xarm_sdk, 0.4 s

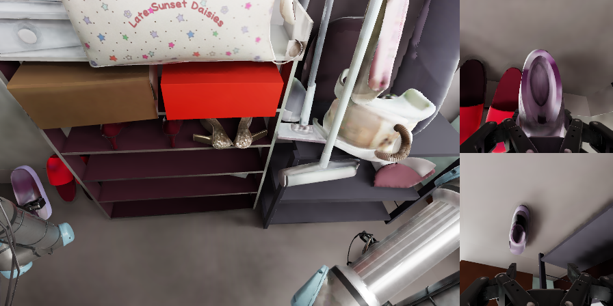R 320 -632 249, 33 -56 -76, 86 51 0, 87. L 650 729 168, 77 21 -60, -27 96 -2, 72. Camera 87 0 1134, 62 -11 -77, -10 -99 6
right.set_servo_cartesian([319.7, -632.2, 248.6, -179.9, 40.7, 120.5])
right.set_gripper_position(844)
left.set_servo_cartesian([650.2, 728.8, 168.0, -178.5, 53.1, -162.9])
left.set_gripper_position(700)

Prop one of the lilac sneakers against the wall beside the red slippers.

right.set_servo_cartesian([269.0, -641.2, 139.2, -180.0, 50.7, 107.3])
left.set_servo_cartesian([724.6, 785.0, 144.7, -179.6, 59.3, -180.5])
left.set_gripper_position(305)
